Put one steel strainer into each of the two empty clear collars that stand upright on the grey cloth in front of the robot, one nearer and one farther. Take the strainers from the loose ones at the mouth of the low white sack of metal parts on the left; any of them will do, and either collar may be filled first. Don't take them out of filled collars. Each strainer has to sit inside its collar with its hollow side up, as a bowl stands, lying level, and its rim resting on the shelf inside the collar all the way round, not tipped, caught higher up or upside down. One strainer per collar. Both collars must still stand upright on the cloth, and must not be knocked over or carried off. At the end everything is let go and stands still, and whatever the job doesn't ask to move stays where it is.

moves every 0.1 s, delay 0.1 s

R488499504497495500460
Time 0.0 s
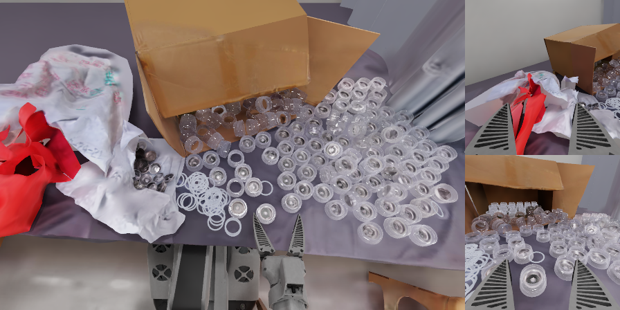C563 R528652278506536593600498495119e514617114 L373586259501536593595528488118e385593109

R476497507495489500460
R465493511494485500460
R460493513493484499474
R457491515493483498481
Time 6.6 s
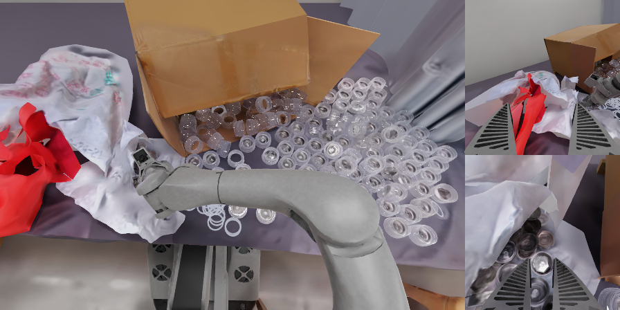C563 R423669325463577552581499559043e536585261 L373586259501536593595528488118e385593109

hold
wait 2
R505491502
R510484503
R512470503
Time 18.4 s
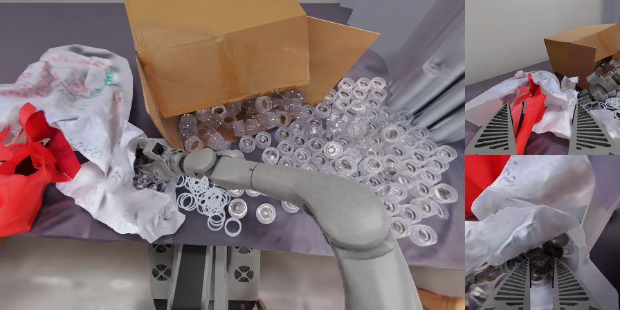C563 R412665329421553530536499593042e545586258 L373586259501536593595528488118e385593109

R500499501500500500495
R500499501500500500507
hold
hold
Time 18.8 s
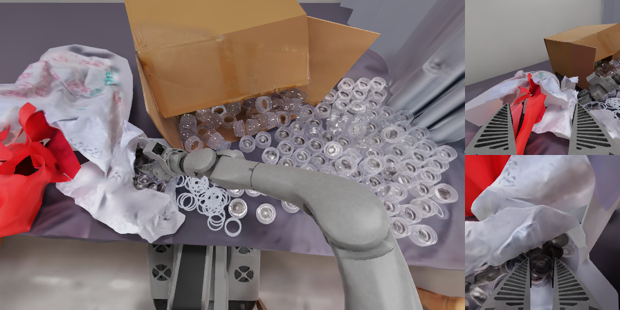C563 R412665329421553530535499594042e545586258 L373586259501536593595528488118e385593109

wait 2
R507493501500504500500
R513485502500507500500
R521475498500511500500
R527468494500514500500
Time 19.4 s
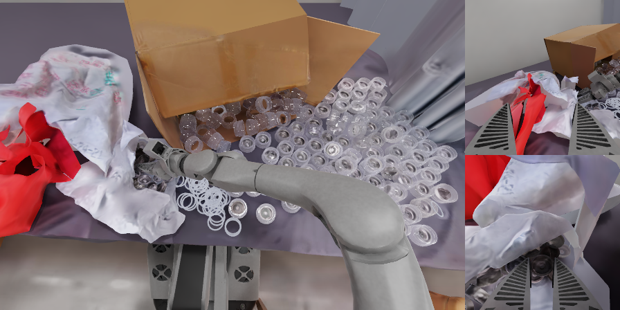C563 R415660329423553536542500591042e549583256 L373586259501536593595528488118e385593109

R537468481500514500500
R545472472500512500500e546492467
R552482469500508500500e550502457
R557492471500505500500
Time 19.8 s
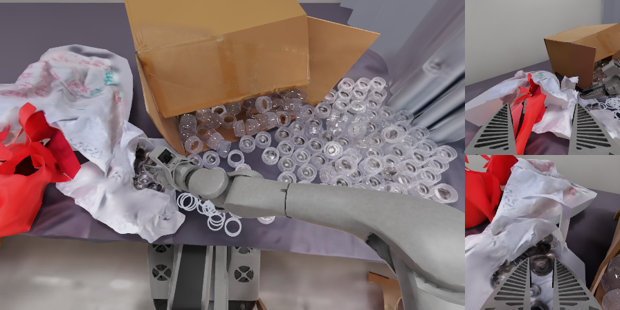C563 R426650322430553547556500583042e561578248 L373586259501536593595528488118e385593109

R562499479500504500500
R563498485
R565498496
R566498505e523517440
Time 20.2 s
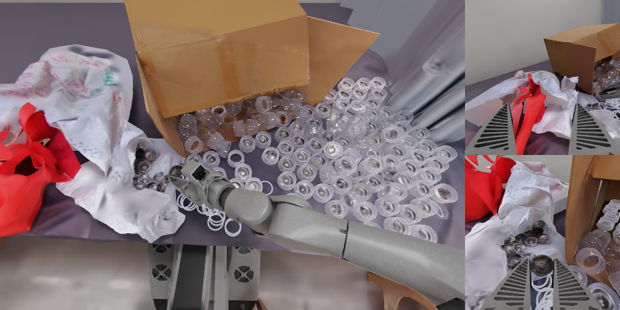C563 R449649312432553550559500580042e578580226 L373586259501536593595528488118e385593109

R566499516e514516451
R567506520
R562505525
R556502530
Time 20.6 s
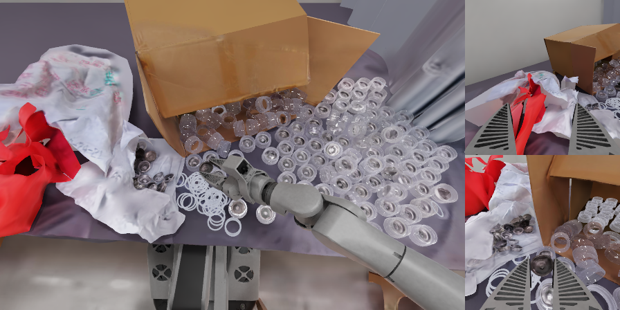C563 R473648315432553550559500581042e584585207 L373586259501536593595528488118e385593109

R546501532
R538504530
R526511524
R519517520
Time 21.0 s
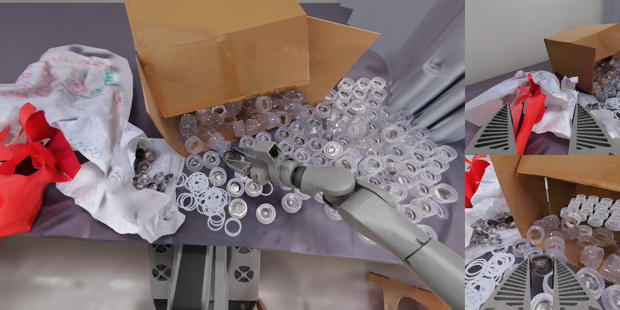C563 R494650327432553551561500579042e584585207 L373586259501536593595528488118e385593109

R510518513
R505517508
R501512502
R500507498
